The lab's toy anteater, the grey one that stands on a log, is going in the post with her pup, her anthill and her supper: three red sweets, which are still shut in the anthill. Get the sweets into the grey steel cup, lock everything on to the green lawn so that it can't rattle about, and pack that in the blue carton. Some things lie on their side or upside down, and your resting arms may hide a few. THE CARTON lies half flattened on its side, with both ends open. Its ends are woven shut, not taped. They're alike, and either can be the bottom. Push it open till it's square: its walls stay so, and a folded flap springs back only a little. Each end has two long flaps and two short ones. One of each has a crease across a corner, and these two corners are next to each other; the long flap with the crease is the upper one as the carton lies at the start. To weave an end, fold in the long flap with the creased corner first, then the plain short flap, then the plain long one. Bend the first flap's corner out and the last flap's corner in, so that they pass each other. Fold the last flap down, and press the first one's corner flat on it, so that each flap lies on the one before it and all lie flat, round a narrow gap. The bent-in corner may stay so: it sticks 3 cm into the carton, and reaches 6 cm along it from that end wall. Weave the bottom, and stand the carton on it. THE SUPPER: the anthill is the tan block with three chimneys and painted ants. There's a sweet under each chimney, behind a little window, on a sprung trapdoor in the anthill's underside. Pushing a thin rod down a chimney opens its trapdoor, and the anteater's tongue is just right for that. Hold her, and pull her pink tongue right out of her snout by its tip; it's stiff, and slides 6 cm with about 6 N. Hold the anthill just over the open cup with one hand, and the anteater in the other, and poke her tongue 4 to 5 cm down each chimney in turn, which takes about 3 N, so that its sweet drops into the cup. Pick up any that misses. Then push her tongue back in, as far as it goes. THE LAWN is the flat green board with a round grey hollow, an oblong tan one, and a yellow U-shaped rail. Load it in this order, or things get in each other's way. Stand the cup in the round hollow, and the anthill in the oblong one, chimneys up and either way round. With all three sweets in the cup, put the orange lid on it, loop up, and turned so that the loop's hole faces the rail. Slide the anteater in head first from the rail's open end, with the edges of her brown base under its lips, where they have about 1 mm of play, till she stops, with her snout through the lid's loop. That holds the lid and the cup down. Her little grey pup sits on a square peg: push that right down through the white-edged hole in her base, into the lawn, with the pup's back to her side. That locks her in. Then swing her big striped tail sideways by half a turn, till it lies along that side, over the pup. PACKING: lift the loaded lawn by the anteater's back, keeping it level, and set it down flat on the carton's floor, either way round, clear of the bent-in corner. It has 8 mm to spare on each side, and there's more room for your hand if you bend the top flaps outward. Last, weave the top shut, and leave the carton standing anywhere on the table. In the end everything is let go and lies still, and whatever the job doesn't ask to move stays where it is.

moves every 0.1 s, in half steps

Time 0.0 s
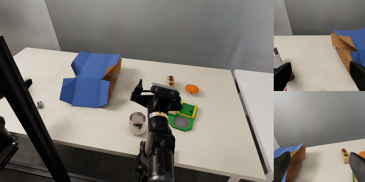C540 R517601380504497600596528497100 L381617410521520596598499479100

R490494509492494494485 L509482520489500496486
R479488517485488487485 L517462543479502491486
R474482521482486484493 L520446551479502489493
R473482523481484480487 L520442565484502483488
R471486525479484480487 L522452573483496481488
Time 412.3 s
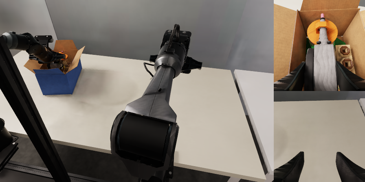C540 R536595397521571567596500470054 L397629463500576565600499500048

L500508498
L500504498
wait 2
L501512498
L503522497
L505530497
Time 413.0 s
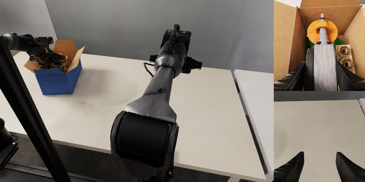C540 R536595397521571567596500470054 L396631463500577564600500501048

L505532497
L506530499
L504526499
L502518500
L499516496
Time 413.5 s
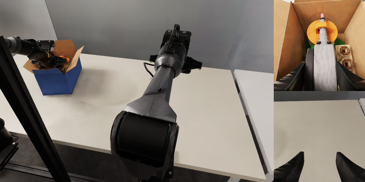C540 R536595397521571567596500470054 L397635463501576565600499500048

L499514494
L497514495
L496512493494498501514
L496510493494498501513
L496510493496498501510
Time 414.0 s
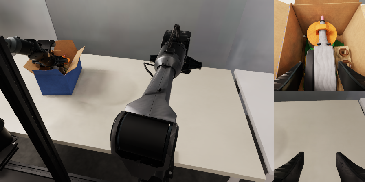C540 R536595397521571567596500470054 L398634464502575566600498499059

L494514491495498503500
L492514492495498503500
L489516490493498504500
L491498488493498504500
L490480486495498505500
L488462482493496506500
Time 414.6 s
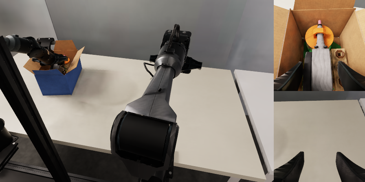C540 R536595397521571567596500470054 L399630464503574567600497498060

L484458477491494506500
L485448473489496507500
L487440470489496505500
L489432470489498505500
L491430469487498505500
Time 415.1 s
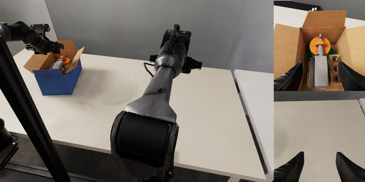C540 R536595397521571567596500470054 L398613462503573568600497500060

L492464473487498507500
L492496475487498507500
L493520479487498505500
L492524483487498505500
L492524485489498505500
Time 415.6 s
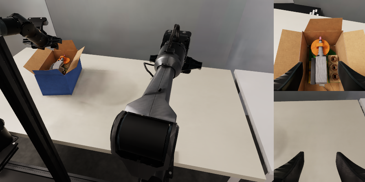C540 R536595397521571567596500470054 L398607461502574568600498500060

L492522485489498505500
L492522485489498505500
L492522485489498505500
L492522485488498503500
L492522485488498503500
L495520489491498504500
L494518491493500504500
L494516491493500504500
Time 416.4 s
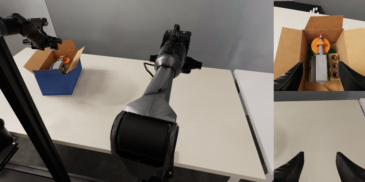C540 R536595397521571567596500470054 L398608460501575566600498500060

L494516491493500504500
L494516491493498504500
L494516491492498502500
L494516491492498502500
L494516491493498504500
L494516491493498504500
L494516491493498504500
L494516493493498504500
L494516493495498503500
L521516476488502503465
L546518460482504504465
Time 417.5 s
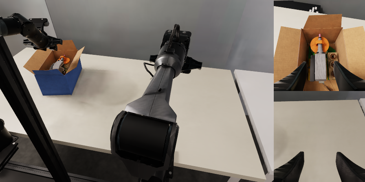C540 R536595397521571567596500470054 L400608459502576565600499499037

L554518452481504505480
L558520449481504505472
L560522449479502505475
L554524452479502505490
L552524453479502507500
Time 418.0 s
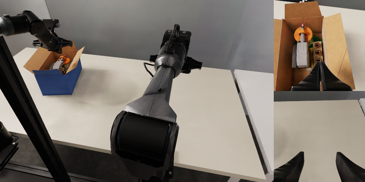C540 R536595397521571567596500470054 L413607451505580560600499494000

L547524456479502507500
L544524459481502507500
L534524463483500506500
L520522473485500506500
L512530483487498505500
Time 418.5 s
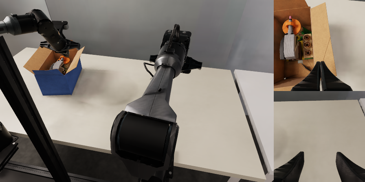C540 R536595397521571567596500470054 L423608445505584554600500491000

L508536490487498505500
L508538492489498505500
L508536492489498505500
L509534494491500504500
L509534494491500504500
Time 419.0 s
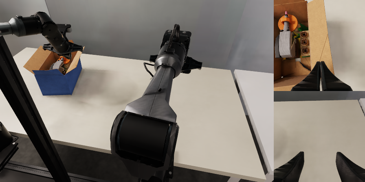C540 R536595397521571567596500470054 L425611444504586551600500491000

L511532495493500504500
L509528496493500504500
L505524497495500503500
L501518496495500503500
L501516496
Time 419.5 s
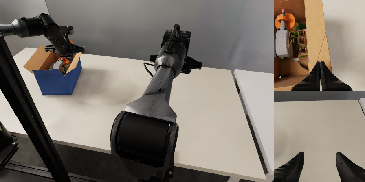C540 R536595397521571567596500470054 L426613444504587550600501490000

L501516496
L501518496
L501518496
L499518496495498503500
L499518496495498503500
L499516496
L499516496
L499516496
L499518494495500503500
L499518494495500503500
L499516494
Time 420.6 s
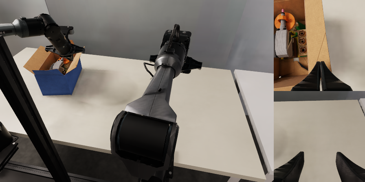C540 R536595397521571567596500470054 L426613444504587550600501491000

L499514494
L509536494
L517556494
L515554494
L510554498
L506550501
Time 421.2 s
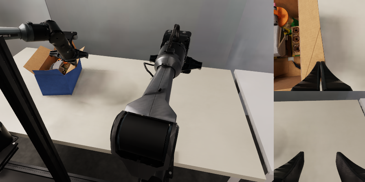C540 R536595397521571567596500470054 L429620444504587549600500491000

L507550502
L504544499
L496540501
L493536504
L489536505
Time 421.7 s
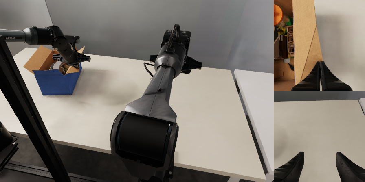C540 R536595397521571567596500470054 L431624445505587550599500490000

L485536506495498505500
L481536507495498505500
L481536507495498505500
L481532505495498505500
L484528502495500505500
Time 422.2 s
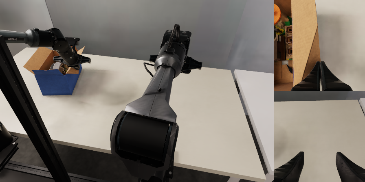C540 R536595397521571567596500470054 L431627447506587550600499490000

L484524500496500507500
L483524498496498507500
L483524498496498507500
L483524498496498507500
L483522496496498507500
L485522495496498507500
L485522495496498507500
L485522497496498507500
L485522497496498507500
L485522495495498505500
L485522495495498505500
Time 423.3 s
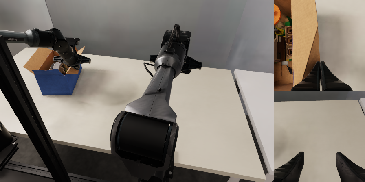C540 R536595397521571567596500470054 L431627447506586550599499490000

L485522495496498507500
L485522495496498507500
L485522495494498508500
L509508487497500505500
L534494480499500502500
L536492479
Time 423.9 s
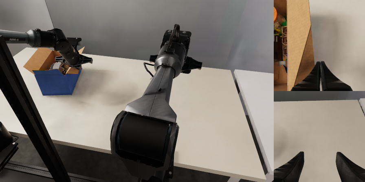C540 R536595397521571567596500470054 L434626446507586551599498489000

L530468507505490503500
L520448534510480506500
L512442557516472508500
L502446567519468512500
L494470571519464512500
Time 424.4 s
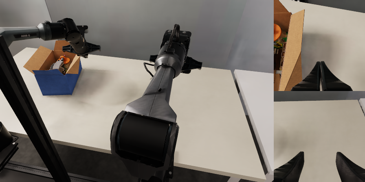C540 R536595397521571567596500470054 L441614456499579561600499503000

L492490572519462512500
L490520562517468510500
L487540548514474509500
L486546536510480508500
L487544524505486505500
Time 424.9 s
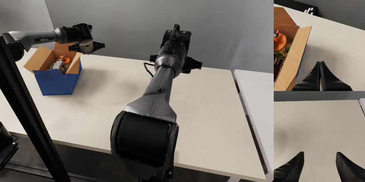C540 R536595397521571567596500470054 L441618467484571568598501521000

L487538515503492503500
L488532509
L487534505
L486534503
L484532504
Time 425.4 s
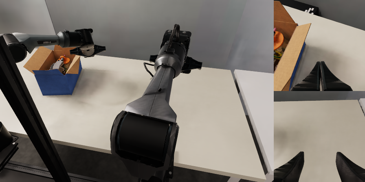C540 R536595397521571567596500470054 L441622468484570569598500522000

L484532504
L484532504
L484528502
L486522501
L488516501
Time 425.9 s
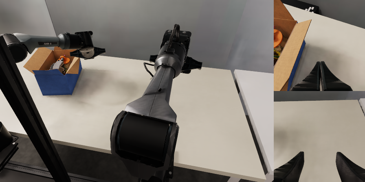C540 R536595397521571567596500470054 L440625469484570569598500522000

L488514501
L488514501
L488514501
L488514501
L488512501
L492508500
L494504499
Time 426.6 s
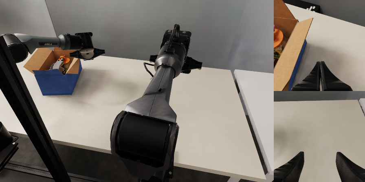C540 R536595397521571567596500470054 L439626469483571569597502523000

L496502499
L496502499
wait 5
L471486501
L445476503
L451474503
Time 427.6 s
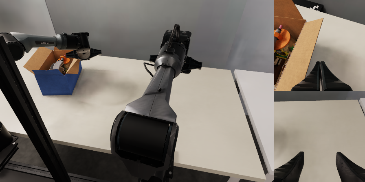C540 R536595397521571567596500470054 L435626469481571568597503524000

L451464503
L443460503
L451470501
L441478502
L430484500
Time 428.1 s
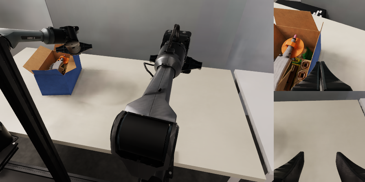C540 R536595397521571567596500470054 L423619470482570569597502523000

L444492499
L451502499487502497500
L456512498476502495500
L456520496467502491500
L462522497465502492500
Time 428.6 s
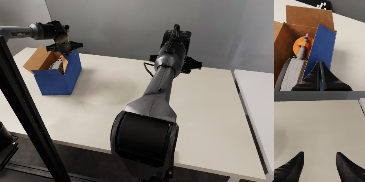C540 R536595397521571567596499470054 L413620470485578561597501522000

L472518496474500494500
L478522495483500498500
L482528494490498500500
L485528495492498502500
L486530495494498501500
